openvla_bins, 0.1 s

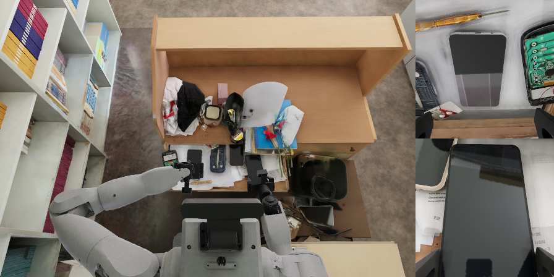R 247 201 1357, -10 -43 90, 99 -12 5, 81. L -84 146 1278, 3 8 100, -100 -5 3, 85. Camera 1351, -1 -39 -92

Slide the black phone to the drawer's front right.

128 130 127 127 121 109 169 128 128 128 128 128 128 240
